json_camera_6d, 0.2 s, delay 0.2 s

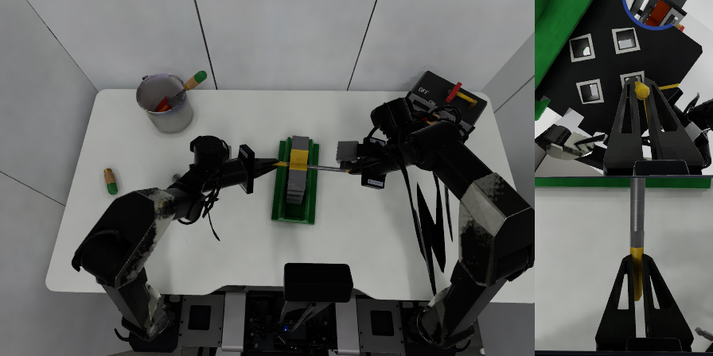R 200 -19 767, -37 18 91, 12 -96 24, 10. L 16 -34 787, 88 -21 43, 6 -85 -53, 10. Camera 824, -2 -39 -92
{"right": {"position": [0.200, -0.019, 0.767], "rotation": [-0.920, -0.196, -0.340, 0.118, -0.965, 0.236], "gripper": 0.010}, "left": {"position": [0.016, -0.034, 0.787], "rotation": [-0.475, -0.492, 0.730, 0.060, -0.845, -0.531], "gripper": 0.010}}

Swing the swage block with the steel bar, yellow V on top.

{"right": {"position": [0.199, -0.024, 0.763], "rotation": [-0.913, -0.191, -0.359, 0.117, -0.969, 0.217], "gripper": 0.000}, "left": {"position": [0.016, -0.037, 0.784], "rotation": [-0.470, -0.504, 0.725, 0.054, -0.836, -0.546], "gripper": 0.000}}
